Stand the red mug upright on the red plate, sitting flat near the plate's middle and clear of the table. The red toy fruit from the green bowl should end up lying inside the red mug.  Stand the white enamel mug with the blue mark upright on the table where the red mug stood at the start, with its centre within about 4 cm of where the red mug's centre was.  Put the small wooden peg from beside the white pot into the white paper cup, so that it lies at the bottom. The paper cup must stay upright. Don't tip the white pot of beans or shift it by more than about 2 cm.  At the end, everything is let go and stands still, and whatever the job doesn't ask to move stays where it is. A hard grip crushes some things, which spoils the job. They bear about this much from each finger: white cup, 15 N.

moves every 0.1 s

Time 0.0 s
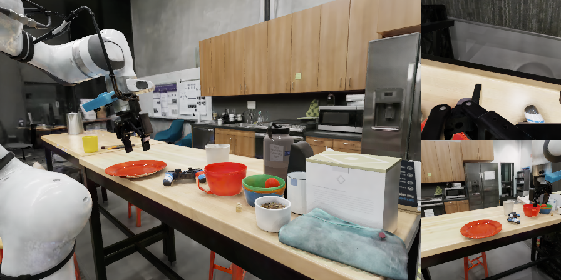C509 R445539430516599494424516563089e397467319

R512500499501504501495
R523501499502507502495
R536501498503511503490
R545502499504514503494
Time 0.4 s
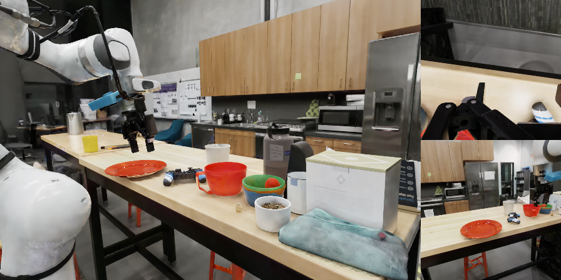C509 R451539429513599495427513568080e397467321

R549503500504515503484
R550503500504515503489
R550501501504515503491
R550500501504515503500
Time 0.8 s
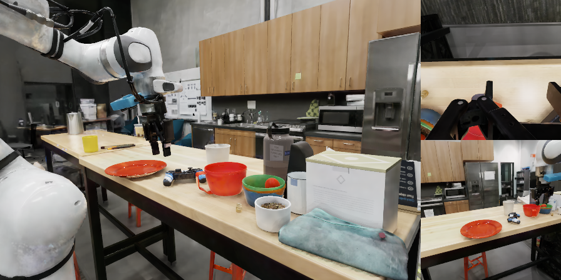C509 R464541428508600498438507578066e398465325

R550498502504515502488
R550498502503516502488
R550499502503516503489
R550499502503516503500
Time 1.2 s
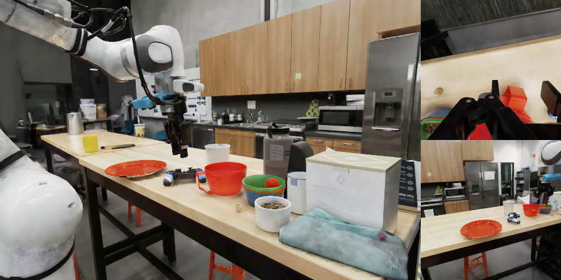C509 R478541427505600501450502586054e402462331

R550499503503516503489
R550499503504516503488
R550499504504516504491
R549500504504515504500
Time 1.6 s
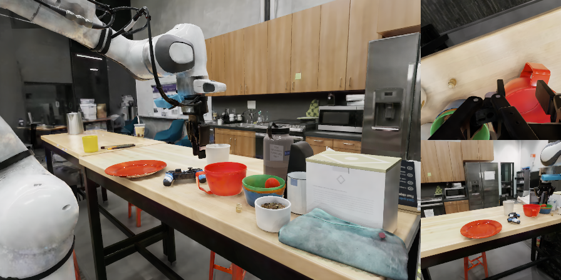C509 R492541426503600504463498593043e407460337

R536499505503511503500
R532499506503511503489
R528499506504510503489
R527498506504510503492
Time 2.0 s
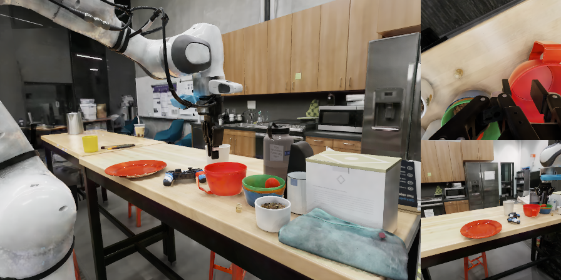C509 R501542426501600505472495596031e412459341

R523498505503508503500
R521498505503508503500
R518498505503507502500
R516498505503506502500
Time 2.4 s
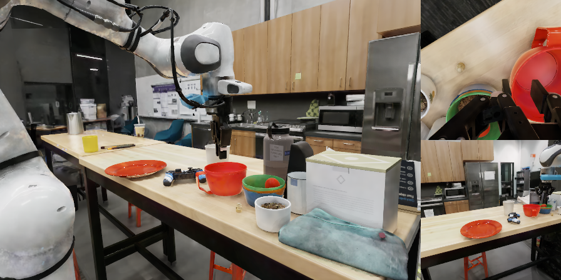C509 R506542426500600507477493597031e415458344

R515498504503506502500
R514498504503506502500
R514498504502506502500
R514499504502505502500
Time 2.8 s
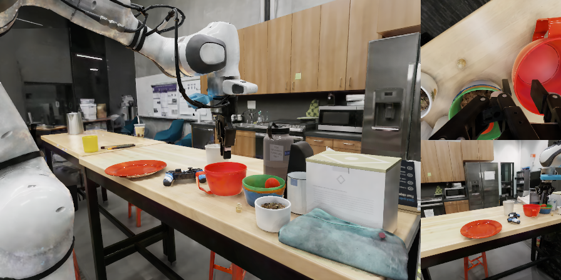C509 R509542426499600508481492598031e417458345

R512499504502504501500
R509499504502504501500
R507498504502503501500
R505498504502503501500
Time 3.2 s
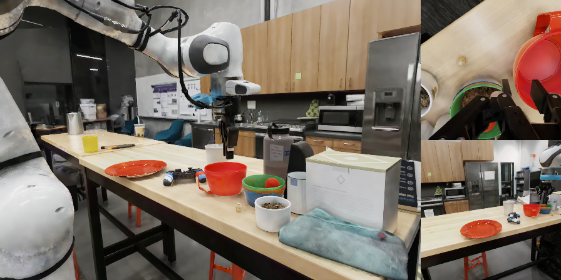C509 R511542426499600508482492598031e418458346

R504497504502503501500
R504498504502502501500
R504498503
R503499502
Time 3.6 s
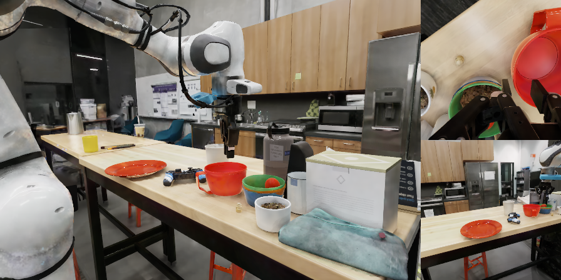C509 R511542426498600510484490598031e419458346

R502500501
hold
hold
hold
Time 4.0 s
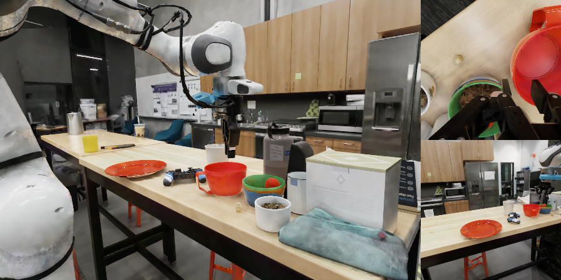C509 R512542427498599510484490598031e419458347

hold
R499510502
R500520504
R499530505
R497535505
R496533504
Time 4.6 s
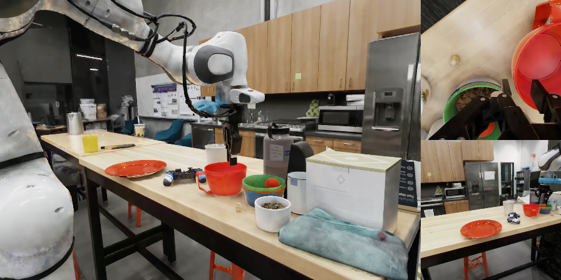C509 R513549428498599510485490598031e421458349

R495523503
R494517502
R494514502
R493513502
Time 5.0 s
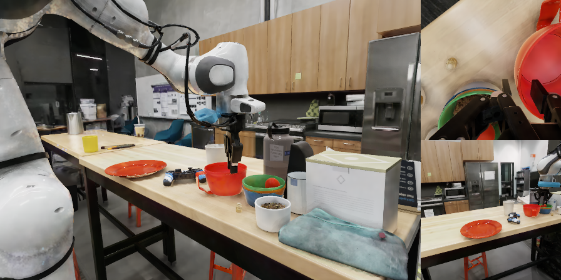C509 R514554428498600510486490598031e423458350

R493514502
R493512502
R493512502
R493512502
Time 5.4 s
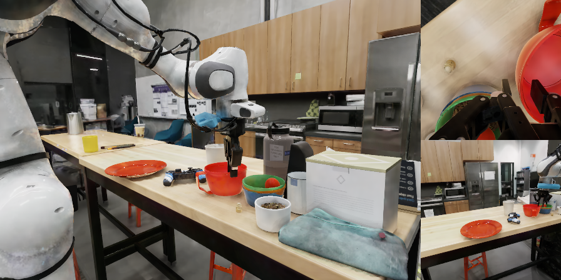C509 R513557429498600510486490598031e424458351

R493512502
R493510501
R493507501
R493504501
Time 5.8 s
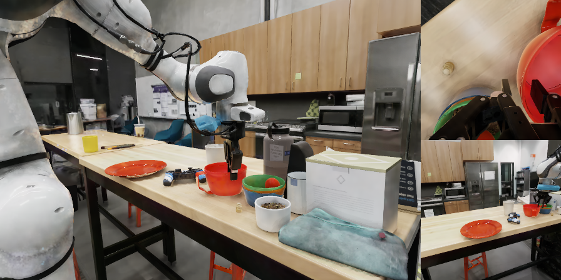C509 R513559429498600510486490599031e424458351

R493503501
R493503501500498500469
R494502501500499500469
R496501500500499500472
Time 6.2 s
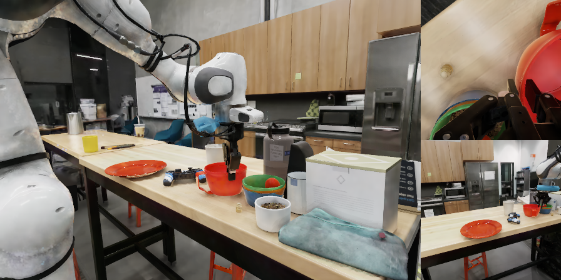C509 R512560429498600509485490598014e424458352

R497499499501499500482
R499498499501500500492
R499498498
R499498498
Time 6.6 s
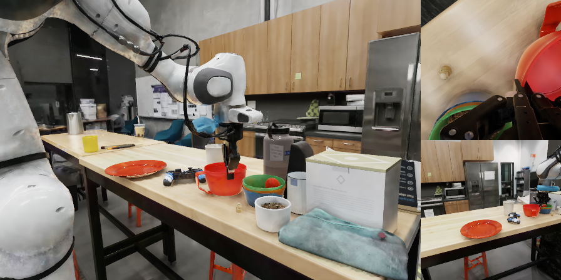C509 R512560429498599510484490598003e424458351

R500498498
R501498499
hold
hold
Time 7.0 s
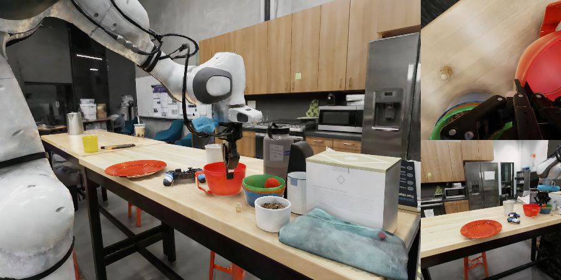C509 R512559429498599510485490598003e423458351

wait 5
R500488500
R500475500
R498461501
R496452501
R491448503
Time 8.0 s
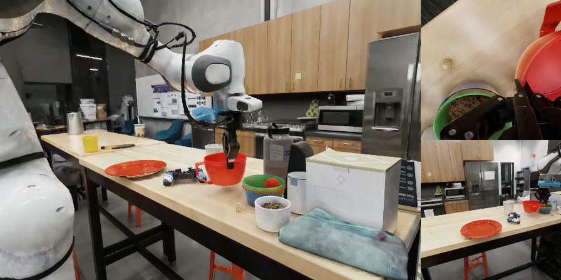C509 R512550430499599512484488598003e421458349

R488449505
R481454510497501501497
R475459515497501501497
R468468520496502501497
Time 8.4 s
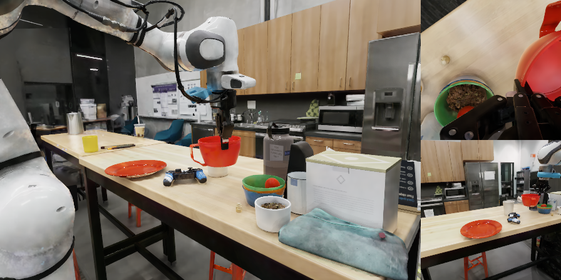C509 R507536433499599513482487598003e417458346

R464475523496502502497
R461484524496503502497
R460491525497503502497
R460496525497503502497
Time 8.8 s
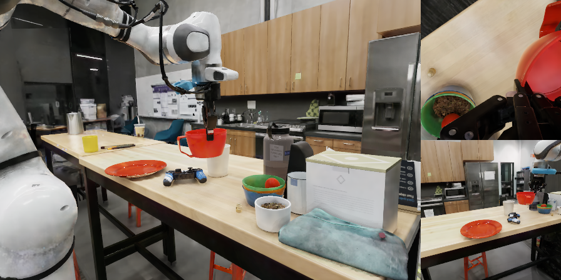C509 R497531441499599512482488598003e415458345

R459499525497503502497
R459501524497503502497
R458503524497503502497
R458504524497503501497
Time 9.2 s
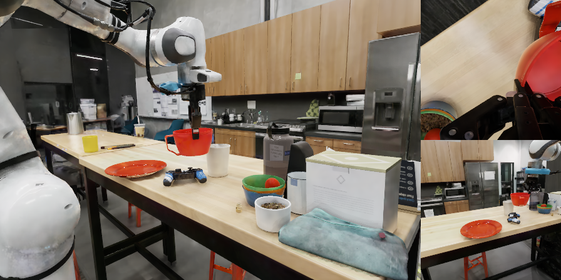C509 R485531450499599512482488598003e414458346

R459505524498503501497
R459506524498503501497
R460508525498503501497
R461509526499503500497
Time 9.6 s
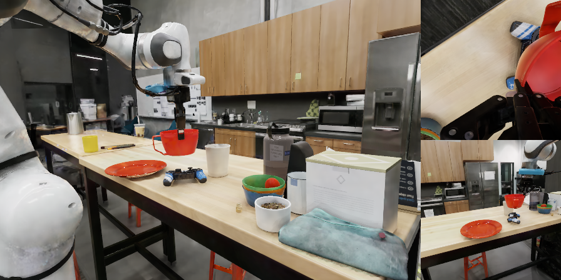C509 R472532457498599511481489598003e413458346

R462511528499503500497
R463512530499503500497
R464513531499504500497
R464514532499504500497
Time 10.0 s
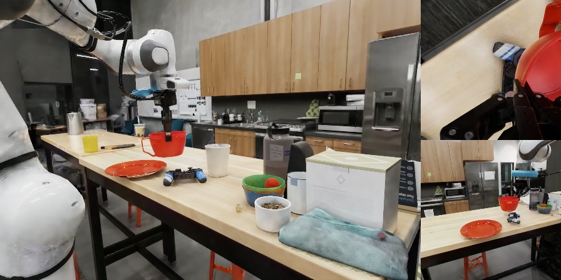C509 R460535464498599510482489598003e412458348

R464513533499503501497
R464513533499503501497
R464512534499503501497
R464512535500503501497
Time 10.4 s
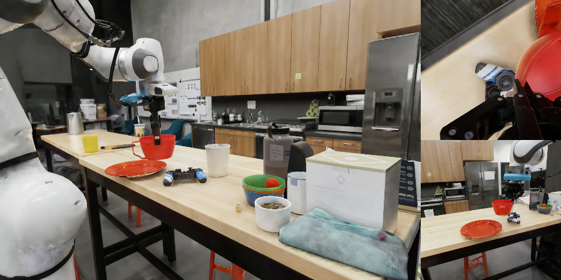C509 R450538471498599510482490598003e413458351

R464512536
R464512535
R464513535
R465513535499503500497
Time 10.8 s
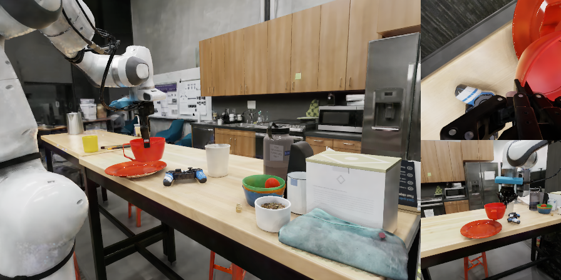C509 R437542480497599511482488598003e415458356

R466514535498503499497
R478511528498502498497
R481510527499502498497
R483509525
